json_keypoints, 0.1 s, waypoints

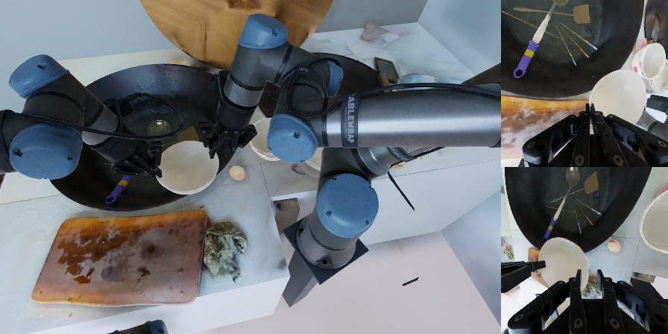R 278 -153 188, 9 33 -94, -24 -91 -34, 36. L 318 3 169, -9 -32 -94, -24 -91 33, 4. Camera -122 -1 716, 50 -30 -81, -52 -86 0
{"right": {"points": [267.4, -192.0, 300.8, 285.0, -127.6, 197.2, 271.3, -178.3, 178.4]}, "left": {"points": [329.2, 40.7, 282.0, 314.9, -8.2, 172.7, 320.6, 13.5, 164.8]}}

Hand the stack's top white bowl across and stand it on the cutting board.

{"right": {"points": [266.4, -199.8, 319.2, 284.7, -133.0, 216.7, 269.9, -187.7, 196.1]}, "left": {"points": [327.2, 63.2, 281.3, 314.7, 16.3, 171.1, 319.6, 34.6, 164.6]}}
